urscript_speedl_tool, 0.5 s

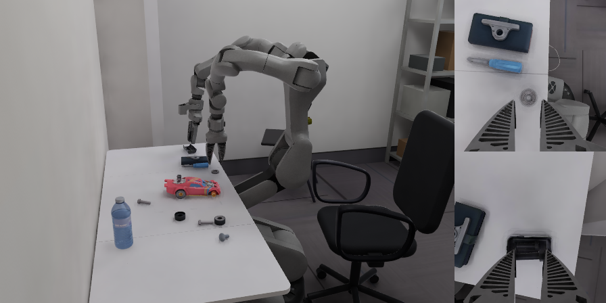R -206 762 2281, -14 99 -6, -40 0 92, 55. L -60 763 1954, -4 99 15, 96 0 28, 50. Camera 829, 0 34 94, 100 0 0

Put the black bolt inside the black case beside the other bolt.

speedl(in_tool([0.000, 0.002, 0.024, 0.00, -0.01, -0.01]), a=5) # right
rq_move(161) # right
speedl(in_tool([0.003, -0.001, 0.036, 0.00, 0.00, 0.00]), a=5) # left
rq_move(148) # left
